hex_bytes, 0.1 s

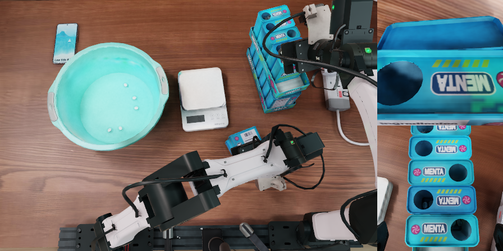R 250 664 396, -17 80 57, 96 0 28, 88. L 152 848 203, -17 91 38, -93 -2 -36, 79. Camera 903, -2 95 30, 100 2 0

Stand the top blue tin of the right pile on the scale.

8008008008008008000007EC7F57D181D7DB7EB927
